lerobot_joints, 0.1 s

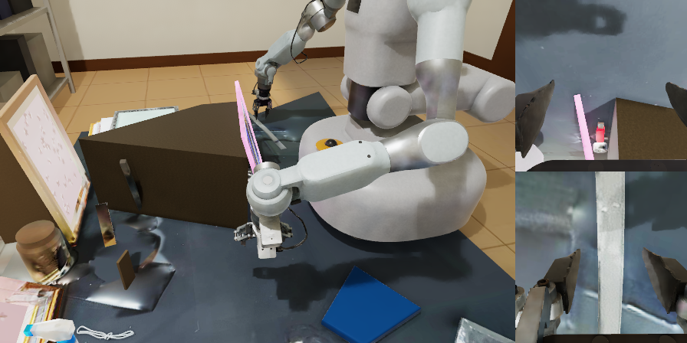R joints -63 34 9 38 123 -29 26, 177 -751 51, 4 -19 -98, -98 -20 0, 53. L joints 47 -60 -17 -70 -145 10 -80, 392 257 126, -5 -42 -90, 99 -12 0, 92. Camera 548 946 818, -17 -82 -54, -98 20 0
{"right_j1.pos": -63.1, "right_j2.pos": 34.0, "right_j3.pos": 9.3, "right_j4.pos": 38.0, "right_j5.pos": 123.5, "right_j6.pos": -29.2, "right_j7.pos": 26.5, "right_grip.pos": 57, "left_j1.pos": 47.0, "left_j2.pos": -60.1, "left_j3.pos": -17.1, "left_j4.pos": -69.8, "left_j5.pos": -145.1, "left_j6.pos": 9.9, "left_j7.pos": -80.2, "left_grip.pos": 100}

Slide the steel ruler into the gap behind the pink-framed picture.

{"right_j1.pos": -61.1, "right_j2.pos": 34.9, "right_j3.pos": 6.3, "right_j4.pos": 35.6, "right_j5.pos": 122.5, "right_j6.pos": -27.3, "right_j7.pos": 24.4, "right_grip.pos": 56, "left_j1.pos": 47.0, "left_j2.pos": -60.1, "left_j3.pos": -17.1, "left_j4.pos": -69.8, "left_j5.pos": -145.1, "left_j6.pos": 9.9, "left_j7.pos": -80.2, "left_grip.pos": 100}
